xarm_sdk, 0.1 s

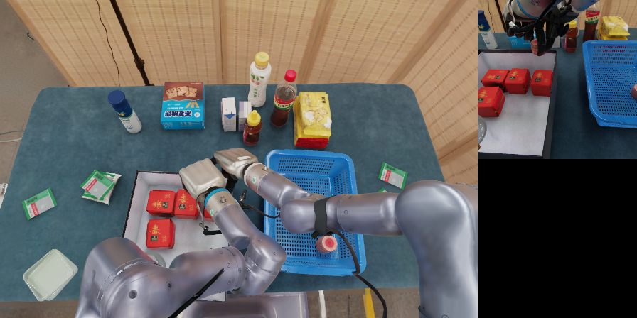R 442 -10 153, -33 63 -70, 93 34 -13, 39, tips -19 88 117, -36 124 135, -34 80 85, -48 80 71, -62 79 58. L 434 7 155, 5 -10 -99, 94 33 1, 56, tips -6 84 127, 8 131 142, 19 78 94, 34 77 79, 51 79 68. Camera 199 -22 831, 41 -7 -91, -12 -99 2
right.set_servo_cartesian([441.7, -10.2, 152.5, -169.1, -44.7, 102.5])
right.set_gripper_position(321)
right.move_thumb(-18.6, 88.4, 116.7)
right.move_index(-35.6, 123.9, 134.9)
right.move_middle(-34.5, 80.2, 85.3)
right.move_ring(-48.3, 80.1, 71.0)
right.move_little(-61.5, 79.2, 57.6)
left.set_servo_cartesian([434.3, 7.5, 155.0, 179.4, 6.6, 109.5])
left.set_gripper_position(463)
left.move_thumb(-6.1, 84.0, 127.2)
left.move_index(8.3, 131.3, 142.5)
left.move_middle(19.2, 78.1, 94.4)
left.move_ring(34.2, 77.2, 78.9)
left.move_little(50.9, 78.9, 68.4)

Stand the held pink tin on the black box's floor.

right.set_gripper_position(0)
right.move_thumb(-18.8, 88.2, 116.9)
left.set_servo_cartesian([434.3, 7.3, 154.8, 179.4, 6.5, 109.3])
left.set_gripper_position(435)
